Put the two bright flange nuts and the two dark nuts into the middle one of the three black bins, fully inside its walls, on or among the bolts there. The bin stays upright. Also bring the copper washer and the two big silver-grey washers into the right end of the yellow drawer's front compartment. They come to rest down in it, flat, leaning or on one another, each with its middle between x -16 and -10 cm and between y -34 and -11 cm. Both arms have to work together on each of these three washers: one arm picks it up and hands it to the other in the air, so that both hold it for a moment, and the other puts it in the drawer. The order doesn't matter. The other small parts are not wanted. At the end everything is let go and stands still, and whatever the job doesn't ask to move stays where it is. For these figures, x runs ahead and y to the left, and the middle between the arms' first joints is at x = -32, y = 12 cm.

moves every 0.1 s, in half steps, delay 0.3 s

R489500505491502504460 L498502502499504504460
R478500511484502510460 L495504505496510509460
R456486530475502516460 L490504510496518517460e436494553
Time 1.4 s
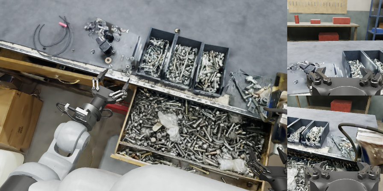C573 R596716274503558581600498498090e569649129 L475718341542529586590496457090e406694198

R446486534466504520461e671474571 L487506515495524526472e420490571
R432472552462502523473e759388633 L484510520491534535484
R415496539445498529486e778366699 L482510522490538537494
R397502541432498536500e758392758 L475508528491540541500
R385502546423500540500e725412802 L477514526489540541500e402430649
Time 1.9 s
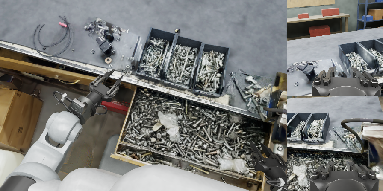C573 R589715279498575566598513488023e588648140 L474721342552543574579509440033e392690213

R365496559427500541500e683426816 L477512528491540541500e412410657
R345490575436498543500e640434817 L480518523489542541500
R324486594456498543500e594448793 L479518523487542542500
R327480608476498538500e552458751 L473518526489540541500
R366484606497496523500e516468683 L472518529489540543500
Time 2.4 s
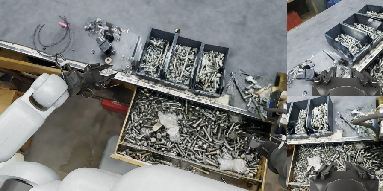C573 R575716287481591537592530475021e622632176 L470724347554570547544524413033e372675248

R393490591502500520500 L477518526489540541500e531474610
R397494582501502522500 L478514529489540541500
R398492586503504522500 L480514529489540541500
R398494586503504522500 L482512529488540539500
R396492585503504524500 L481514525488538538500
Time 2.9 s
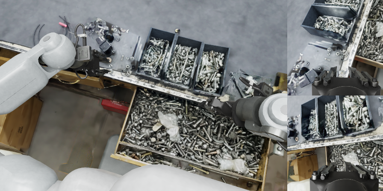C573 R541711312456585531579552469021e631626222 L464729352535592519497521402033e373662279

R398492586503506524500 L482512522491532533500
R398494584503506522500e465580582 L486510520492526528500e542470560
R402496575503504522500 L491508514494516518500e526464545
R410496567502504520500 L492504510496510511500
R436496551501504514500e466558542 L493504504498508509500
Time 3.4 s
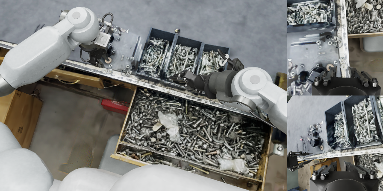C573 R516708335443573537565568467021e625632244 L459732357508600503461505408033e385661297

R452496535501502512500e475556526 L497504503497506507500
R470498521500502508500 L497502503e502468516
R480500513 Le497464513
R490498508e492526502 L495500503
R497498505e495524497 L496500501
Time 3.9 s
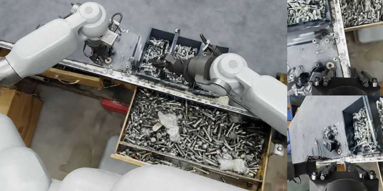C573 R502708347435565540556576466021e618645255 L459733357502600499455500411033e389656303

hold
hold
hold
hold
hold
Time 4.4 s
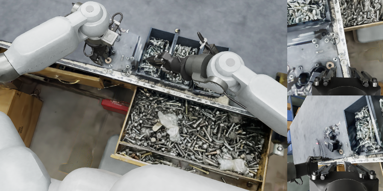C573 R501707348435565540555576466021e617648256 L458733358501600500455500411033e389652305

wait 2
L498520498
L495538497
L490556492
L490562492e500498500
L492552492e501492504
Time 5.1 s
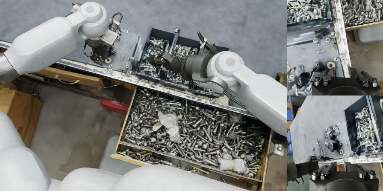C573 R501707348435565540555576466021e617648256 L458736358501600500455501411033e389653305

L490534494
L496514501
L500506498
L502504498
L502502498
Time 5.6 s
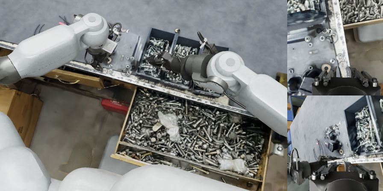C573 R501707348435565540555576466021e617648256 L456747357501600500455500411033e389653304

L502502498
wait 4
L500514498
L501530496
L499530496
L498522498
L498510502
L498504502e501490504
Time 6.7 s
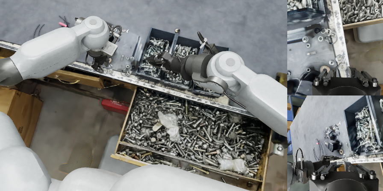C573 R501707348435565540555576466021e617648256 L457751356501600499455500411033e389654304

Le501490504
hold
hold
L498504500
L498506500
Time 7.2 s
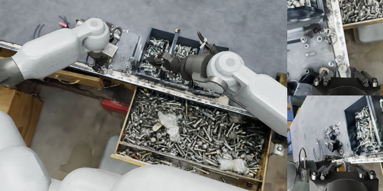C573 R501707348435565540555576466021e617648256 L457752357501600500455500411032e390654305

L498506500
L498506500
L498506498
L498506498
L498506500
L498506498
L498506498
L498506498
L498506498
L498506498
L498506498
L498506498
L498506498
L498504498500500502484
L498504498500500502484
L497504497500500500489
L497502497500500500493
L497502497498500500493
L497502497498500500493
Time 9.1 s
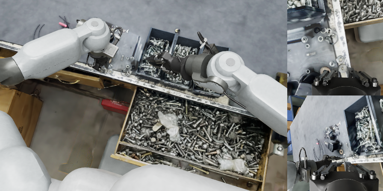C573 R501707348435565540555576466021e617648256 L457752357501600501455501411023e390654305

L497502497
L497502497
L497502497
L497502497
L497502497
L497502497
L497502497
L497502497
L497502497
R488512509 L497480497
R478522519 L497458497
R463536527e465550526 L524436507495502487490
R456548532e455564528 L550424513488504474490
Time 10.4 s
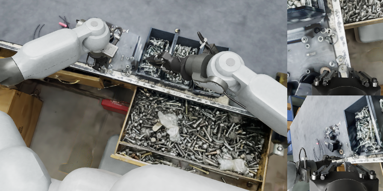C573 R500708349435565540555576466021e615650257 L456752356500600499455500411023e390654305

R450546532 L566422522483504461504
R454542531 L578428528477504452500e512486516
R464528522e463542516 L578432528475502450490e523490521
R474524512e470544505 L572436529477502454490
R485510505 L557448526482502463504
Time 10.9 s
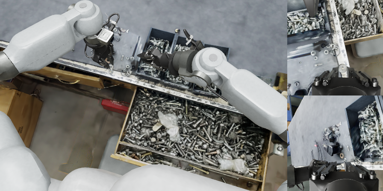C573 R491717358435565541555576466021e607659263 L469736356527595483450498413023e390652306

R494504501 L548456522485502470500
L532470515489500480490
Re491528488 L521480512495500487490e511482514
Re491528488 L510486508499500494504e502478510
R496498499 L500492508
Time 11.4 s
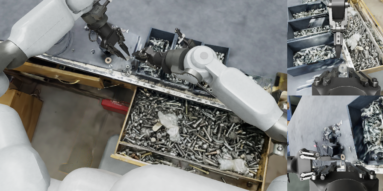C573 R488720359435565540555576466021e602665265 L483725360553578467448499415023e396652310

L503492505502500500490
L503492503
L503492503502500500504
L503494503
L500496502500500500490
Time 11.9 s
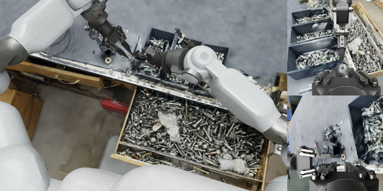C573 R488720359435565540555576466021e601667264 L484724360555576466448500415023e397651312

L500496502
L500498502500500500504
hold
L500498500500500498490
hold
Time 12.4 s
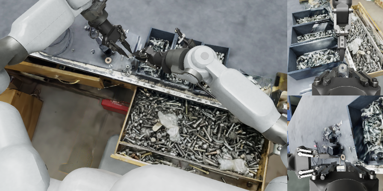C573 R488720359435565540555576466021e601668264 L485724361555577466448500415023e397650312

L500500500500500500504
hold
L500502498500500500490
R488510503
R477518505 L500502498500500500504
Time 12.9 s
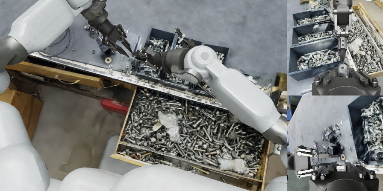C573 R488720359435565540555576466021e601668264 L485723361555576466448500415023e398650312

R475522508
R479522509e476528501 L500500500500500500490
R491514506500500500479e481528496
R494504501498500502479 L500500500500500500504
R500502502498500502489
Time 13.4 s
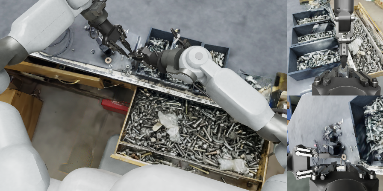C573 R484724361436565540556576467021e598670265 L485723361555576466447500415023e397650312

L500500500500500500490
hold
hold
hold
L500500500500500500504
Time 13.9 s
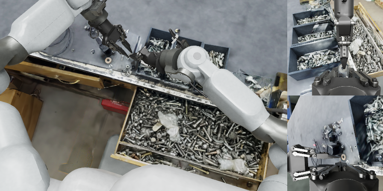C573 R483724361434564539555576466002e596673265 L485723361555576466448500415023e397650312

hold
L500500500500500500490
L500500500500500500514
L500500500500500500507
hold
hold
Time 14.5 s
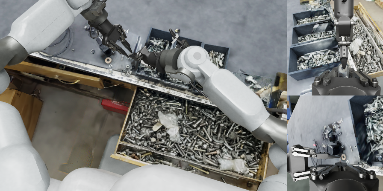C573 R483724361434564539555577466002e596673265 L485723361555576466448500415025e397650312

hold
hold
R513490483 L491490504
R526478468 L483480508
R548468446 L475490508506500509500
R562462431 L472508504515502519500e483464498
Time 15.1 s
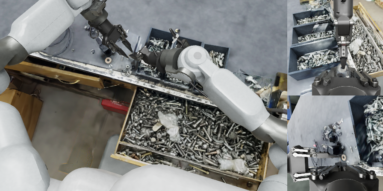C573 R484724360434564539555577466002e599672263 L484723360555576466447500415030e397649312

R575486412499500494499e567494415 L470524492520504526500e479458497
R580510400498498490499e565492406 L462534484521506532500
R575536393498494490499 L461538480522508534500
R575548395497494488499 L465538481524508534500
R572556392495496489499 L465538481524508534500
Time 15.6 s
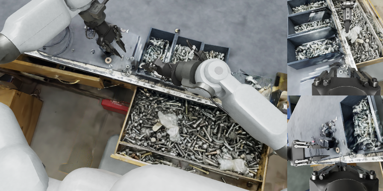C573 R498718342436566539557575466002e611669248 L475727361539589476446501416030e393644311

R569556388495494489499 L463538480524508534500
R571558388493494489499 L469536482521506532500e506482507
R571558388493494489499 L474536483519506529500e513482512
R571558388495494489499 L486540491510504516500
R573558387493494487499 L494544493
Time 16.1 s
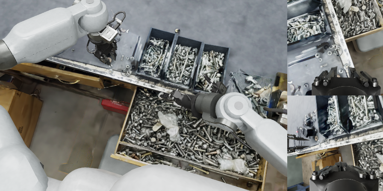C573 R515730316440572534565569469002e623662225 L464737357507600495442501419030e391641310

R578558390493496487499 L494538501
R579556394493496489499 L496528501
R581560394493494487499 L500514502
R584562397493494487499 L500506502
R584560399493494487499
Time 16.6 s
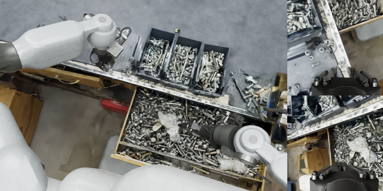C573 R533743291446579530573562471002e629650205 L462746356500600499441500420030e393641311

R591562402493494485499
R596564407491496486499
R597564409491496488499
R592560414493494487499 Le500488502
R590558417493496487499 Le500486502
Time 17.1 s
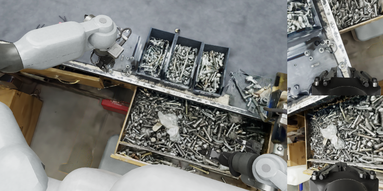C573 R554757269453585524582552475002e630636192 L462747356500600500441500420030e394641312

R571546433493498489499
R557538442494498491499
R533524464
R523516474
R510508488
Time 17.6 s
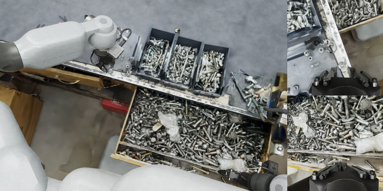C573 R573769253460590519587543477002e629629188 L462747356500600500440500420030e394640312

R504504491
R501502494
R501502496
R501502496
R501502496
